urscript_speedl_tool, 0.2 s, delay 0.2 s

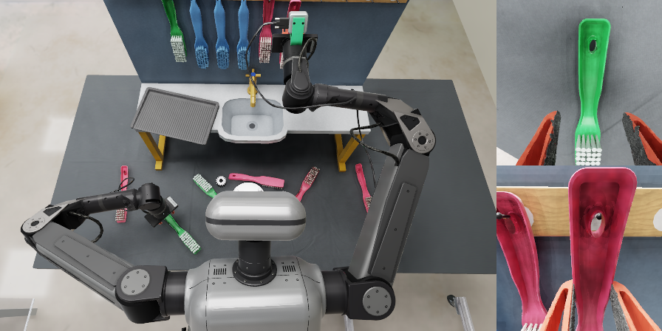R 120 567 655, 1 0 100, 100 -3 -1, 25. L -281 1093 278, 0 100 0, 71 0 70, 46. Camera 1172, 1 91 41, 100 -1 0

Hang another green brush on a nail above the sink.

speedl(in_tool([0.001, -0.002, 0.010, 0.00, 0.00, 0.00]), a=5) # right
rq_move(255) # right
speedl(in_tool([0.004, -0.002, 0.105, 0.01, 0.00, -0.02]), a=5) # left
rq_move(135) # left
